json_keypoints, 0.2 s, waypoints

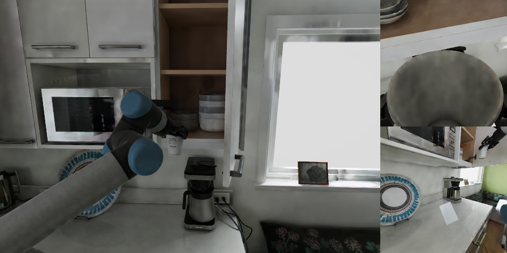R 384 -121 609, 80 -32 -50, -37 -93 0, 72. Camera -419 -169 803, 98 -1 -19, -1 -100 0
{"arm": {"points": [287.5, -82.3, 669.1, 401.2, -78.6, 609.2, 366.9, -163.9, 609.5]}}

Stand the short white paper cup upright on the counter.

{"arm": {"points": [285.3, -81.2, 665.7, 398.8, -77.4, 605.5, 364.3, -162.7, 605.5]}}
